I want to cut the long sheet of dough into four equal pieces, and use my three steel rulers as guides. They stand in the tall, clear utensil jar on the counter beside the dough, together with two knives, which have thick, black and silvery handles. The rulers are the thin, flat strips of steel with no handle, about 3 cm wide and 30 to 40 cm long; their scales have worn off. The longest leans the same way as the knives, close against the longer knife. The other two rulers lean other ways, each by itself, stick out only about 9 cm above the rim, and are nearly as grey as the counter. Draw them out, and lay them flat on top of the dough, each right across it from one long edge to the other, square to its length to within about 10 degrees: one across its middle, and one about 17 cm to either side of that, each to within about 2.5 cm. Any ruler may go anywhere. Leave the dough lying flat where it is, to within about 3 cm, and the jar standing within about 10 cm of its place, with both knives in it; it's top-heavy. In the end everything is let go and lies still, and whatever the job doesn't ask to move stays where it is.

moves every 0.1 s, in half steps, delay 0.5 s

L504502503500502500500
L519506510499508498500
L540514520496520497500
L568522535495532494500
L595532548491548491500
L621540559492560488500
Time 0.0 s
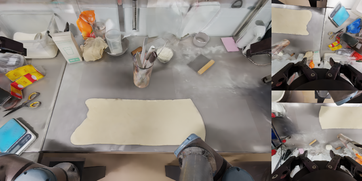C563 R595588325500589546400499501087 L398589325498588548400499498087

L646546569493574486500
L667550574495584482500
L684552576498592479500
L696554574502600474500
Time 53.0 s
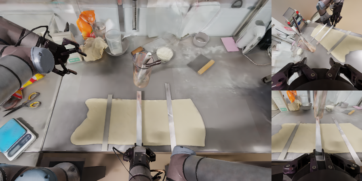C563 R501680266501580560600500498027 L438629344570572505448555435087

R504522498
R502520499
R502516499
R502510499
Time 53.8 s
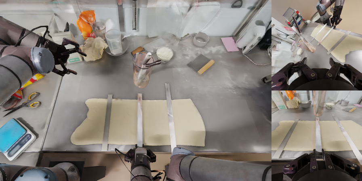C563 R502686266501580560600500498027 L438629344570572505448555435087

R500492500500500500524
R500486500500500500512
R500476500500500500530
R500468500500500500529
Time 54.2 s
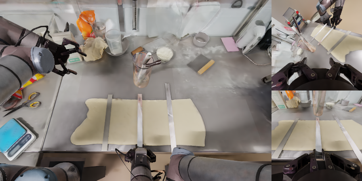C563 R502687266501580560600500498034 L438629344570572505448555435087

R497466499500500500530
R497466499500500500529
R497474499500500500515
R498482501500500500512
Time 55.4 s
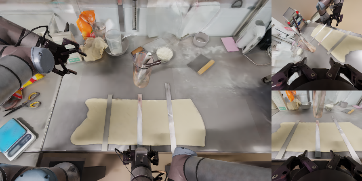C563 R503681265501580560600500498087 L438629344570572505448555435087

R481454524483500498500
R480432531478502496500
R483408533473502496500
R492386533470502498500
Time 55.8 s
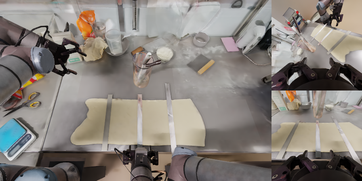C563 R502681266501580560600500498087 L438629344570572505448555435087

R503368528468500499500
R516358521467500501500
R526356511468500503500
R534364500472500503500
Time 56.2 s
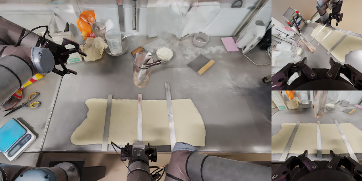C563 R500675269503584554600498498087 L438629344570572505448555435087

R535382493477500503500
R531412491484500504500
R520442492488500504500
R512468494492500502500
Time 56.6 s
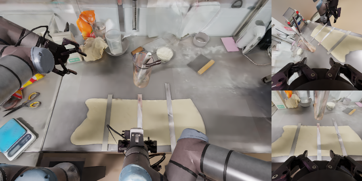C563 R500659272503591542600497498087 L438629344570572505448555435087

R507484496
R504494498
hold
hold
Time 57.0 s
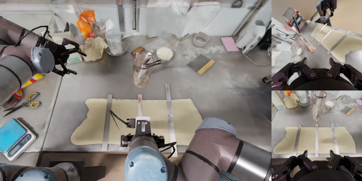C563 R504646271502594534600499498087 L438629344570572505448555435087

hold
hold
hold
hold
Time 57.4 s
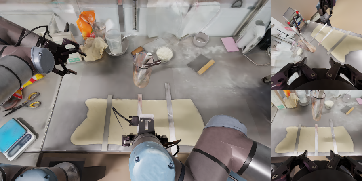C563 R505644271502595532600499498087 L438629344570572505448555435087

hold
hold
hold
hold
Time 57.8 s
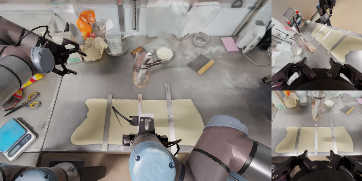C563 R505644271502595531600499498087 L438629344570572505448555435087

hold
hold
hold
hold
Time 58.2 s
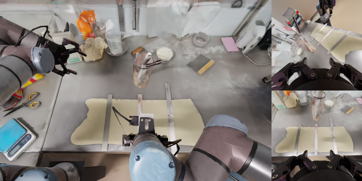C563 R505644271502595531600499498087 L438629344570572505448555435087

hold
hold
hold
hold
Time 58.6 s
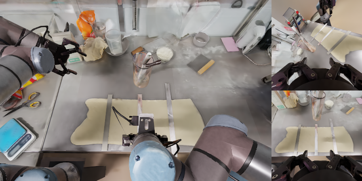C563 R505644271501595531600499498087 L438629344570572505448555435087

done
